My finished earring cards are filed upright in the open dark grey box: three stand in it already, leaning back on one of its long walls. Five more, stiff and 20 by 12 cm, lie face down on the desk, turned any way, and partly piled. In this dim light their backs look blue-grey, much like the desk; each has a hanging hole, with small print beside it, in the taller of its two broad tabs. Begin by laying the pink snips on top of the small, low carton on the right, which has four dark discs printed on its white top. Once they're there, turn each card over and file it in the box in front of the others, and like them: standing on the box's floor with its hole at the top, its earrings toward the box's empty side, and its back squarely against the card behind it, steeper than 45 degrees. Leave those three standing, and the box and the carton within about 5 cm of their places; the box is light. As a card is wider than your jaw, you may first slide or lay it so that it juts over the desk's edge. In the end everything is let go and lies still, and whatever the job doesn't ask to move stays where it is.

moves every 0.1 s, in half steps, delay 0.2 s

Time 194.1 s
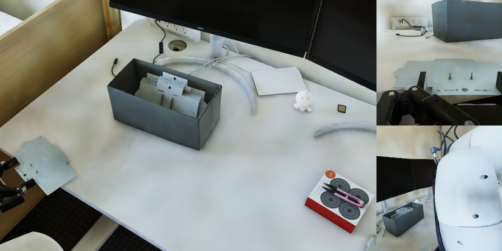C548 R396723414572501569569500428089e381609353

R498508498
hold
hold
R498496498
R500496498
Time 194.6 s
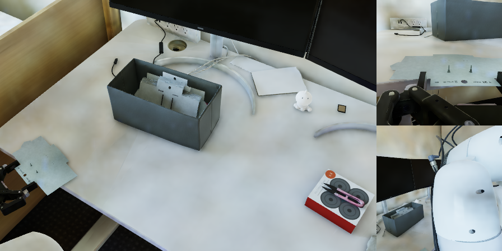C548 R396725414573499569569500427089e380612354

R502496498
R504496498
R504496498
R504496498
R504496498
R504496498
R504496498498502502479
R504496498498502502479
R504498498498502502482
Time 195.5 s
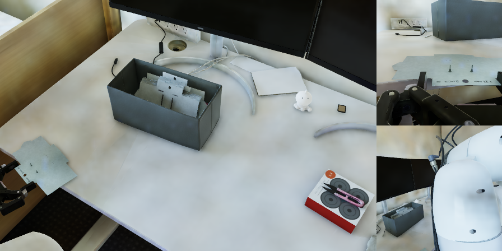C548 R395725413573499569569500427088e380612354

R502500498498500500488
R502502498498500500488
R500502498498500500488
hold
hold
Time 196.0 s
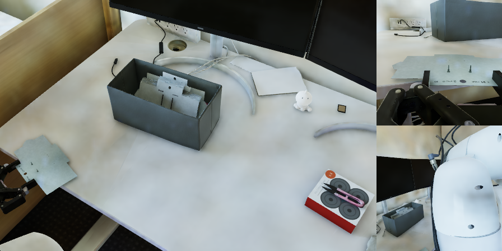C548 R396724413573499568568500427080e380611354

hold
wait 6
R502480504495500506490
R503458506491500509490
R513430513482500521490
R521408518473500530490
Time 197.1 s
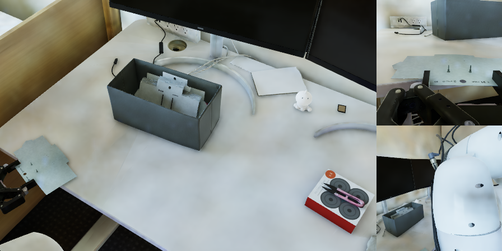C548 R395724414573501568569499427080e382609354

R532394523467498535490
R542386524465496537490
R552388521465494537490
R557392517467494537490
R561398515467492535490
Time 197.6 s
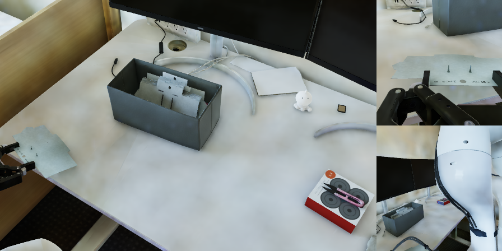C548 R398711419571528565568499427080e397587347

R563402516467492535490
R567404516467492533490
R573406518467492533490
R575416519469494529490
R574424521474494526490
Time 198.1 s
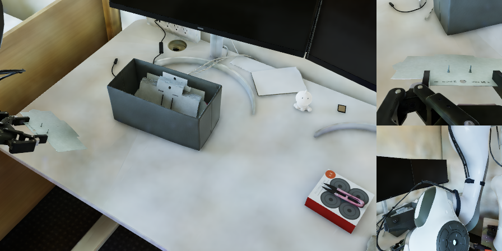C548 R408694425558558558571500430080e417567326

R571438518476492522490
R567448518476492520490
R565456518478492518490
R565460520479494516490
R567464520481494514490
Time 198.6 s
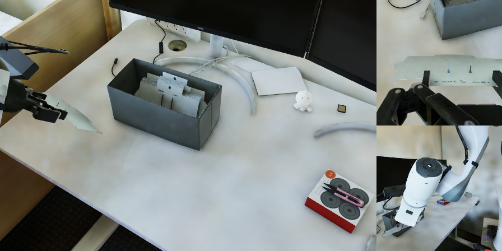C548 R421680429543576548574500433080e426561311

R566466524481494514490
R568466528481492512490
R569468532481492512490
R573470535481492512490
R575472535481492512490
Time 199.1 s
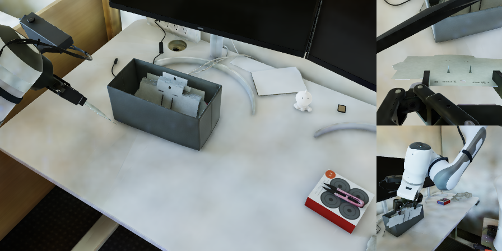C548 R435671433531587539577501436080e430561306

R577476535479492510490
R579480533477492510490
R581486535475492508490
R583490537473490510490
R585498542471490510490
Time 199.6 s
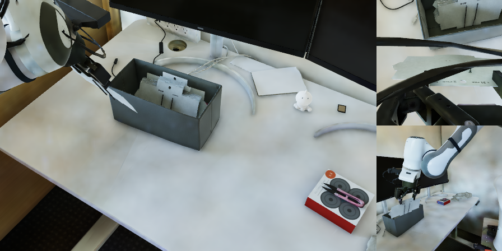C548 R447664437522591534580503440080e432561306

R588502546469490509490
R571508542473492508490
R561514541475492508490
R555518539475492508490
R549520536475492508490
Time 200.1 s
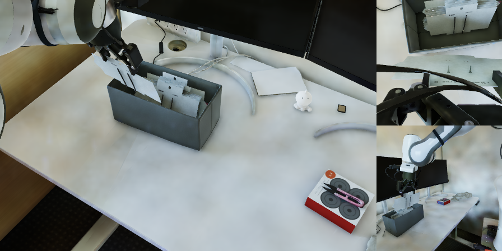C548 R462659442514596525583502445080e434562313

R547520534477494508490
R541522532477494506490
R540522530477494506490
R541530534475494508490
R545536538471492512490
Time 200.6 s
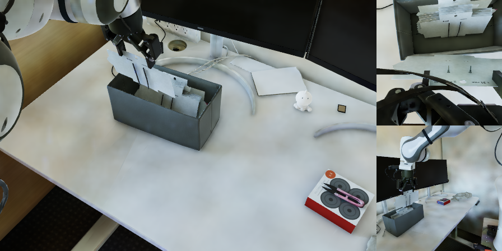C548 R471659446509598518586502449080e436564323

R548550544469492515490
R554560549464490517490e610580614
R555578555462490519490
R549596560462492521490
R533586553468494517490
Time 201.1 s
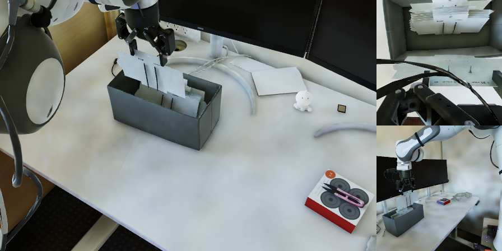C548 R478662450503600505588499453080e443570334

R520596548473494516490
R513600539475496514490
R511594531475496512490e565612580
R512600525477498510490e562612572
R512602523481500508490
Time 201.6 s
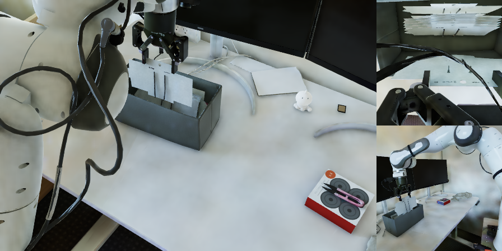C548 R482676457495599490590500456080e456585349

R513594517483504507490
R511586511486506505490
R507574507488506503490e537578533
R506564505488506503490e536570527
R504550500490506503490
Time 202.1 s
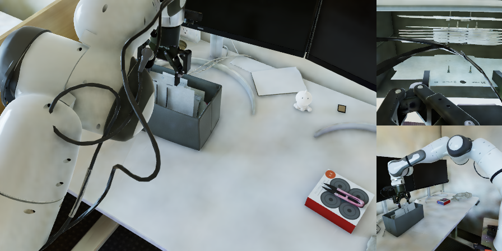C548 R483690461492598484591501459080e463597357

R508546497490506503490
R508542495490506501490
R507542495490506501490e527550514
R505538492490506501490e529550513
R505540492490508501490
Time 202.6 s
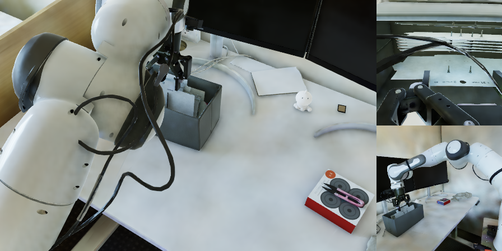C548 R483695463492598483591501459080e467602359

R509542491490508503490
R509542491490508503490
R507538491490506501490
R507534491490506501490e521542510
R507528491490506501490e519540510
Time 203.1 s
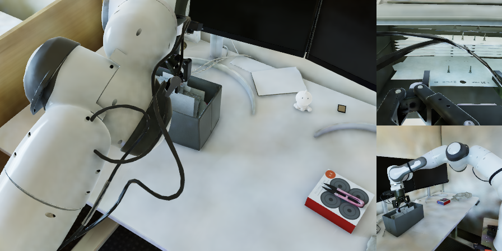C548 R483698463491598483591501459080e469605359

R507528491492506501490
R509528489492508501490
R509528489492508501490
R505524492492506501490
R502516496494504501490
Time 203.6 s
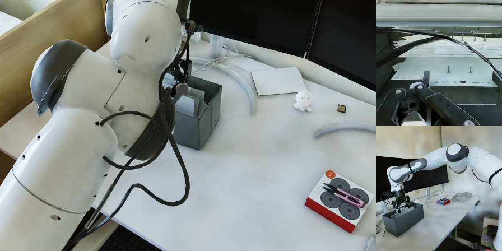C548 R483700462491598481591500458080e471608359

R500506500
hold
R498496502
R498496502
hold
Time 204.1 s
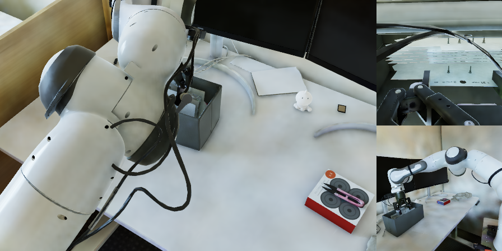C548 R484702462489597479590500456080e472611360

hold
hold
hold
R504500496
R504500496
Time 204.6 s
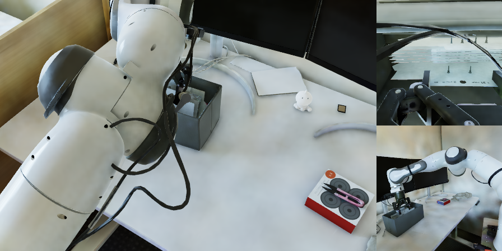C548 R483702462490597479590500456080e471611361

R504500496500500498514
R502500496500500498509
R502498498500500498509
hold
hold
hold
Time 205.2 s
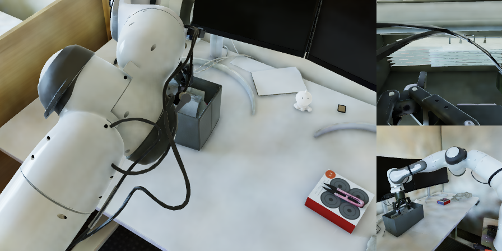C548 R484702462490597479590500456089e471611361

hold
hold
hold
hold
R498502498
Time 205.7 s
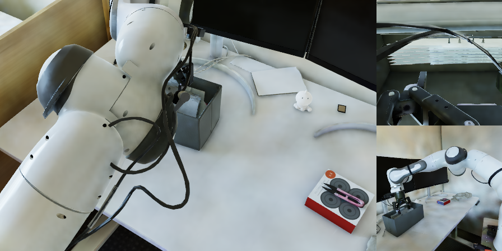C548 R484702462490597479590499456089e471610360

R493486491504504498500
R487468487508510497500
R472450475517520493500
R457434464523528490500
R436428450525532488500
R425428437525534486500e476362389
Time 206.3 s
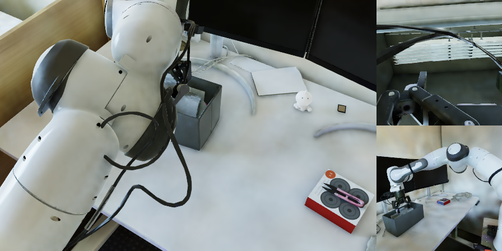C548 R482698463493599484587498451089e471604357

R423442435521532486500e465378401
R433456438517528487500
R446468449513522489500
R457474462513518493500
R468478477510512497500
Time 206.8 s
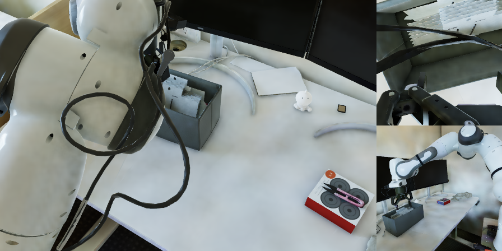C548 R471687456501600499576498434089e467585343

R473480484510510499500
R473480490508508501500
R470478493508508501500
R468478497508506503500
R468476497508506503500
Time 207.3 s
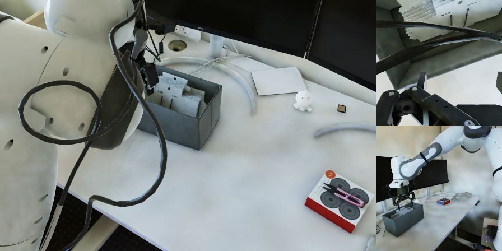C548 R468686451507600502570496429089e462578337

R472478500508504503500
R476480502508504503500
R478480502506502505500
R480482504506500505500
R481484506505500507500
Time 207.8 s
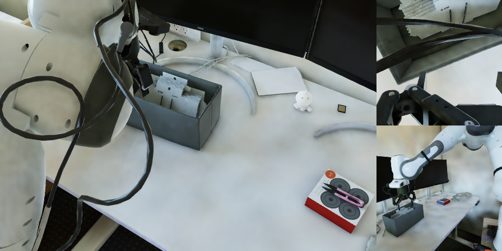C548 R465684449509600503568496426089e459575335

R481486508505500507500
R481486510505500507500
R481486510505500507500
R481486512505500507500
R485488509504500504500
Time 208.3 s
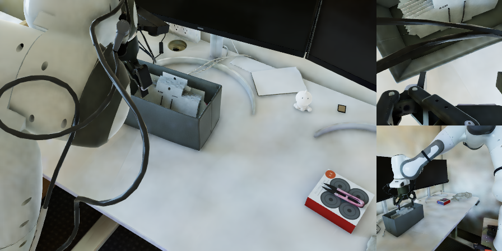C548 R465684449509600504567497426089e458575335

R492492505
R496496504
hold
hold
hold
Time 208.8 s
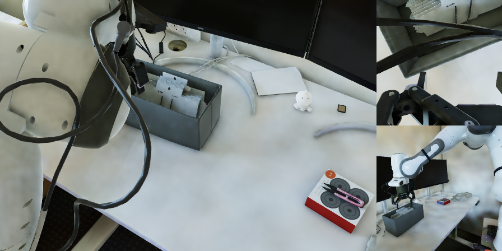C548 R463682450507600505567499426089e458575334

hold
hold
hold
hold
hold
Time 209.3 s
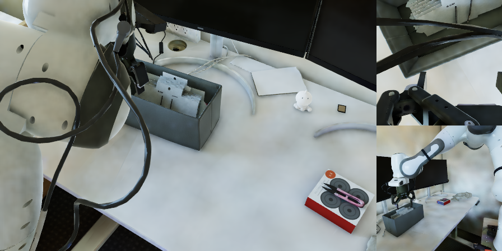C548 R463682450507600505567500426089e458575334

hold
hold
hold
hold
hold
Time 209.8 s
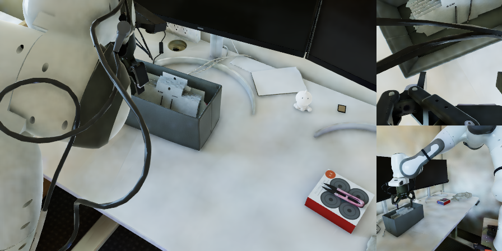C548 R463682450507600505567500426089e458575334

done
